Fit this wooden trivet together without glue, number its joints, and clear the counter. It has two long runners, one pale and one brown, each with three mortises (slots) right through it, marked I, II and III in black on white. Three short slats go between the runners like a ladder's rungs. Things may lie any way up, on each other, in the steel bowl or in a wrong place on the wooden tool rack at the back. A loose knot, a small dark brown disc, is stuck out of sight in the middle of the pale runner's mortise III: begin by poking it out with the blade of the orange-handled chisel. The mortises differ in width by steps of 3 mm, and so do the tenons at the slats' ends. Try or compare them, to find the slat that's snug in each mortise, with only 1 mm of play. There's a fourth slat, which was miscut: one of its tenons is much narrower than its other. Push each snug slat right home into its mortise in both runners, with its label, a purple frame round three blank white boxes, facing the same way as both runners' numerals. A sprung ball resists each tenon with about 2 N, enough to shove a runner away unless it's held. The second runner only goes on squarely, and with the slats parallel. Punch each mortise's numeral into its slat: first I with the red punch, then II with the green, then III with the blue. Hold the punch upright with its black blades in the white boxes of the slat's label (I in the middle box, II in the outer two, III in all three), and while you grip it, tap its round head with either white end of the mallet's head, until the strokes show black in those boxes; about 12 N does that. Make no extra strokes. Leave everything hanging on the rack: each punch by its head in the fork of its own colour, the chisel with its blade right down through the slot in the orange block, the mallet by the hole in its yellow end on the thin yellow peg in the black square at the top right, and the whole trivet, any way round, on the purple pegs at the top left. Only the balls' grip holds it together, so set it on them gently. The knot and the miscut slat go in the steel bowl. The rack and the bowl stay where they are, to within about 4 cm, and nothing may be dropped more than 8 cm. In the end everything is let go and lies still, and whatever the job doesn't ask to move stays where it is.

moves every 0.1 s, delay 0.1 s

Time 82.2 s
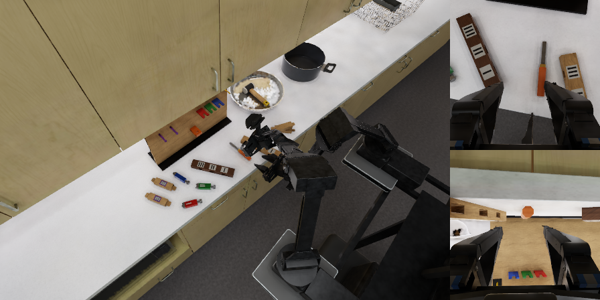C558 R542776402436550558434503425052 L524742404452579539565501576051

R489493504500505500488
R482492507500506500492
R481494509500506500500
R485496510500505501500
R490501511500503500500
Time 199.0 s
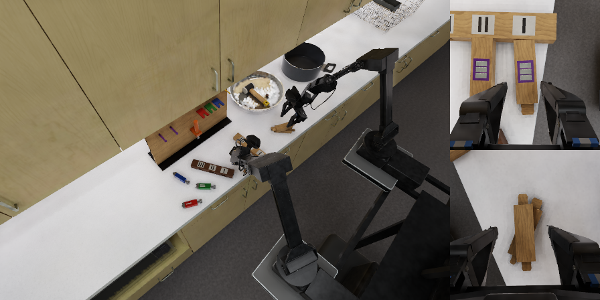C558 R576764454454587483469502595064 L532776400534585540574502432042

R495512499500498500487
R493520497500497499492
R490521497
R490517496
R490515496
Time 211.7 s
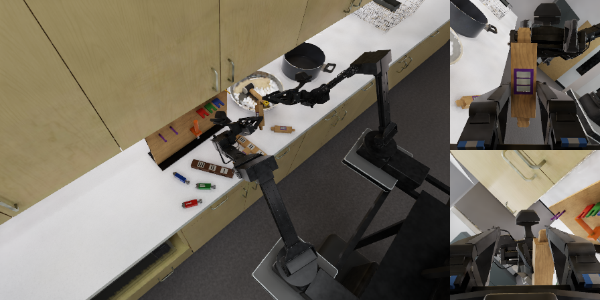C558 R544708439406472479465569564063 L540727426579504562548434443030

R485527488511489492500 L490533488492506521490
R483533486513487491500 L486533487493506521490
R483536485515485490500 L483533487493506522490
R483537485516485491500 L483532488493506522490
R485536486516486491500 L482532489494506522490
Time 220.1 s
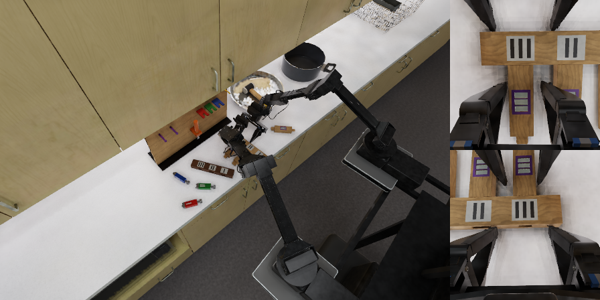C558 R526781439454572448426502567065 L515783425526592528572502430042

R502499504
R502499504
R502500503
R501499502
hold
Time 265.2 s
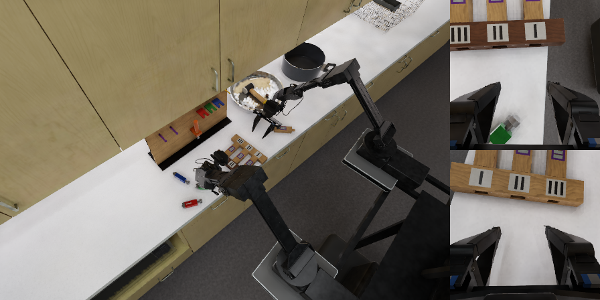C558 R542772442456578456418485555057 L502772376542584533565498424058

R506488519513492503500 L489496475492507511500
R507487522515489503500 L484502471489509513500
R509484527518487504500 L477505470488510516500
R509483528519487504500 L474506473489510517500
R509481530520487504500 L469505476490511518500
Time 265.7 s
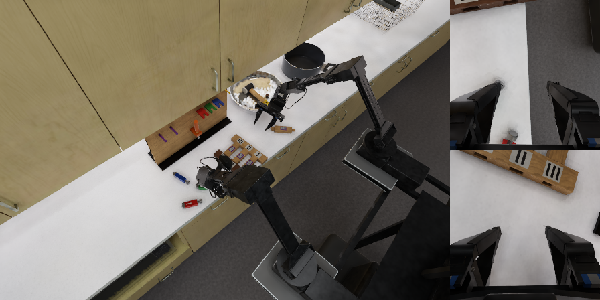C558 R546768451459585467411470535057 L495773364528595515556497417058

R509481529520487503500 L467504477490512518500
R509481528519487502500 L466501480490512518500
R509482527518488502500 L465499483491512518500
R510481528519488501500 L462496486493512519500
R510479528519487501500 L460493489494513520500
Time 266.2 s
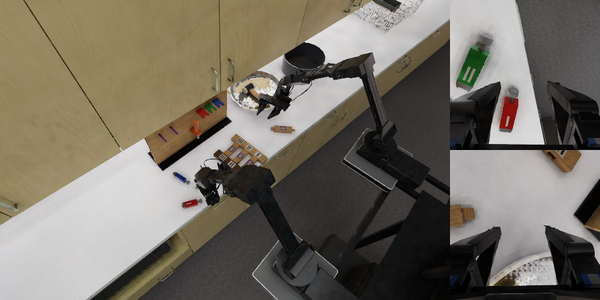C558 R549762462461590481408462508057 L483775355506600499544496410058

R509477529519486501500 L461490493495513519500
R510477529519486501500 L464489495495513518500
R509478531520487500500 L470490498496511514500
R508479532520487500500 L476491500497509511500
R502488536519487499500 L485493502499506507500
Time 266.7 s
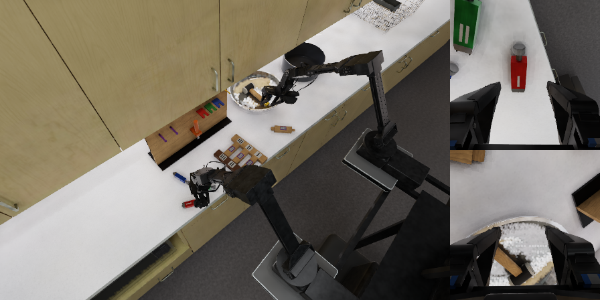C558 R553755473463593498410463477057 L468772352481598492528498404058

R497496540518488499500 L491495503500503504500
R494500536514491499500 L494496503
R493507535512492499500 L496496504
R491512536512491498500 L496496504
R491512535512492498500 L496496504
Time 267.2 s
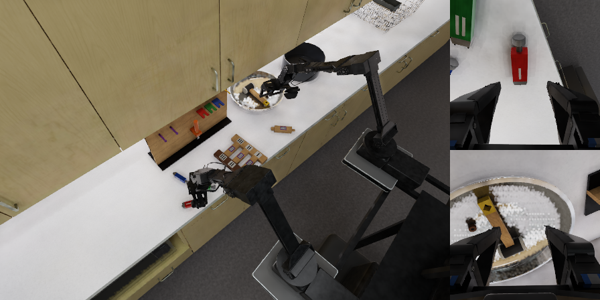C558 R552755488464592512415472455057 L466771351477597491525497403058

R493510533512493499500 L496496504
R494509530511494499500 L497497503
R494507527509495499500 L498498502
R496506523508495499500
R496503518507496499500
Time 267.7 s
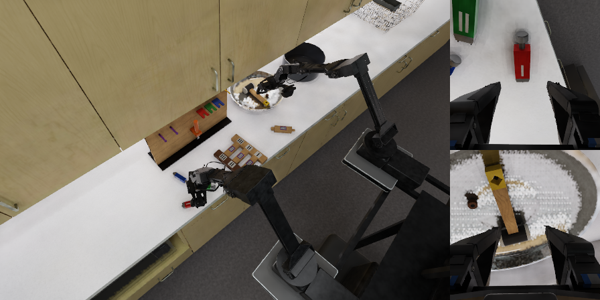C558 R550761500464591521420482443057 L465770352476597492525498403058

R497501513505497500500
R497500512505497500500
R497500511505498500500
R497500512505498500500
R497500511504498500500
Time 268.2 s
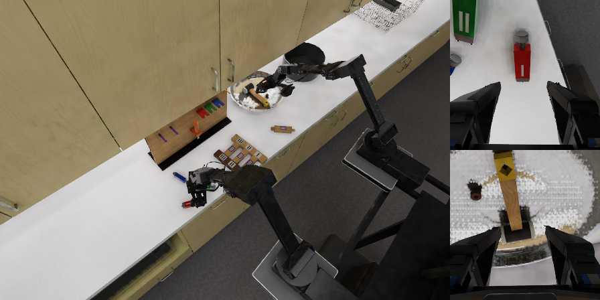C558 R549763504465590524422486439057 L465770352476597492525498403058

R498499512504498500500
R498498510504498500500
R498496508503499500500
R498497504
R498495504
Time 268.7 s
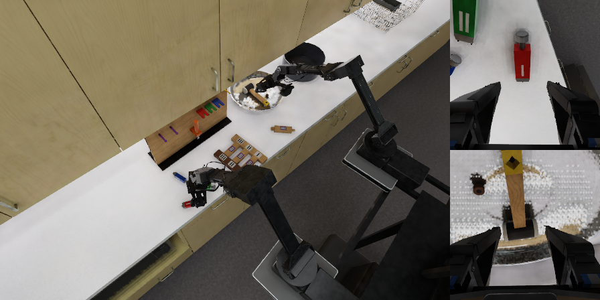C558 R549764507465590526423488437057 L465770352476597492525498403058

R498495503
R499497502
R498496503
R499497502
R499497501
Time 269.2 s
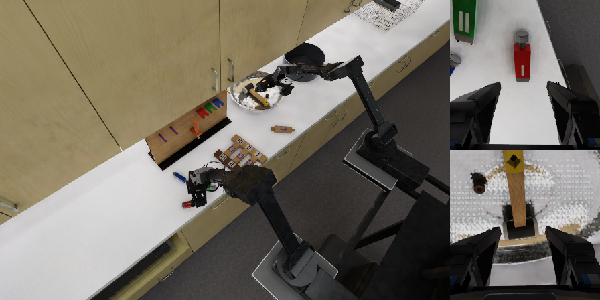C558 R549764507465590527424489437057 L465770352476597492525498403058

R499498501
R499498501
R499498500
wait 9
R498504503501498500488
R497509506502496500488
R493518511503494500492
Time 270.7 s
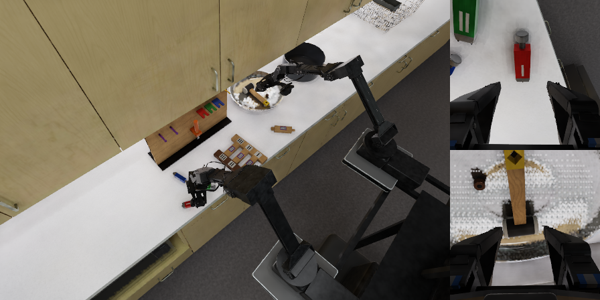C558 R548764508464589528425490435049 L465770352476597492525498403058

R494529512502493499500
R496524509501496499500
R498523507
R497522505500499499500
R498520503
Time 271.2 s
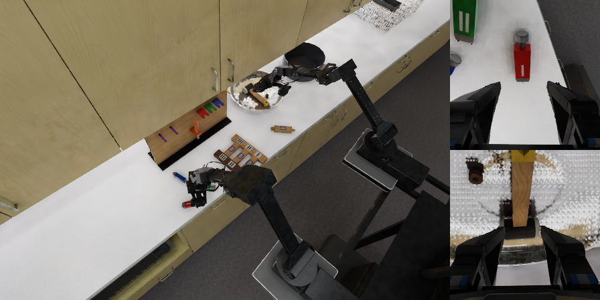C558 R545770512462588528429492430045 L465770352476597492525498403058

R498517503
R497517502
R498517501
R498516500
R499515501
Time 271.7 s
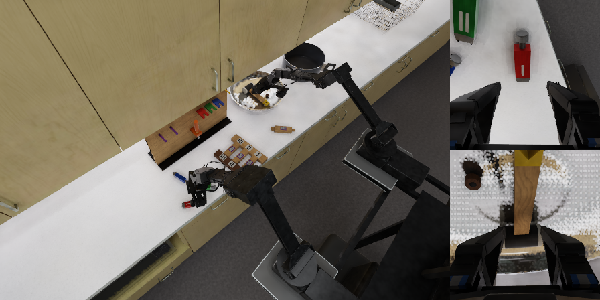C558 R544775514462588529430493429045 L465770352476597492525498403058

R498515500
R498515500
R498514500
R499511499
R500508497
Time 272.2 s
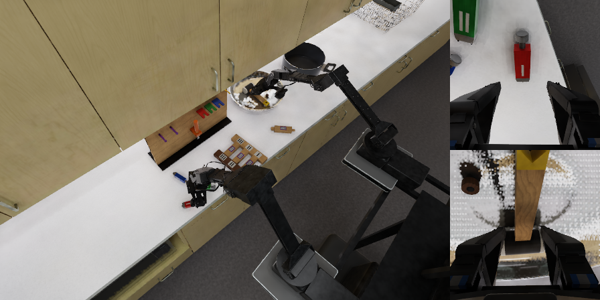C558 R543778515462588529430493429045 L465770352476597492525498403058

R500507497
R500507497
R500507497
R500505498
R500503499499500500465
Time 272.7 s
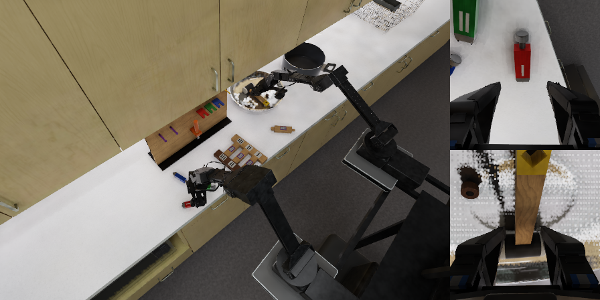C558 R543779515463588528430493429045 L465770352476597492525498403058

R499502498499500500465
R499500499500500500477
R500501499500500500486
R499501499500500500486
R499501499500500500486
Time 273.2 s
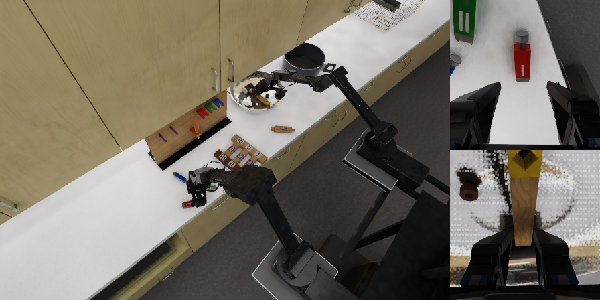C558 R543779515462588528430492429023 L465770352476597492525498403058

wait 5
R501502499
hold
hold
hold
hold
L500506501500500501479
L499512501500499500479
L499521500500499500488
L500527498
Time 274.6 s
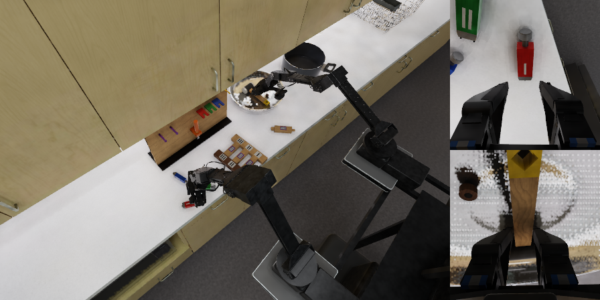C558 R543779515462588528429492430023 L464771353475596493525500403038

L501523497
L501521496
L499519497
L500519495
L499517494
